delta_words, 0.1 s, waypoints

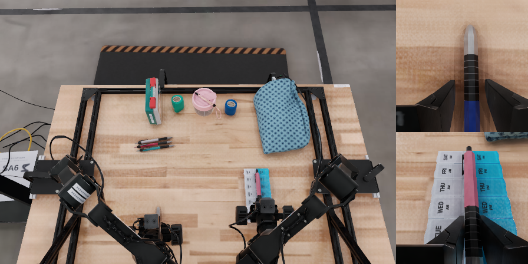R 195 991 208, 1 65 76, 100 -2 0, 13. L -151 1026 133, -2 85 52, 100 -1 4, 26. Camera 1044, -1 90 43, 100 1 0

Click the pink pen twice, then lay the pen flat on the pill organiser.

R down 4 tipaway 0 open 13 L left 1 down 4 tipaway 0 close 26
